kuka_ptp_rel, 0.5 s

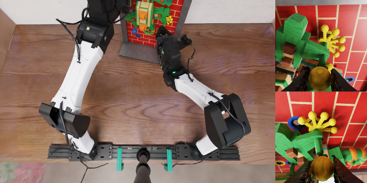R joints 26 99 60 32 20 88, 499 -81 261, 99 8 -11, -10 -10 -99, 23. L joints -21 105 115 -14 6 -89, 527 45 472, 91 -41 -6, 5 -5 100, 23. Camera 0 21 873, 34 1 -94, 0 -100 -1

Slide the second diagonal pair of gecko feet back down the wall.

R: PTP_REL {A1 -0.04, A2 0.13, A3 0.18, A4 -0.03, A5 -0.02, A6 0.00}
R: GRIP(12.0)
L: PTP_REL {A1 -0.07, A2 0.00, A3 -0.01, A4 0.01, A5 -0.06, A6 0.00}
L: GRIP(12.3)
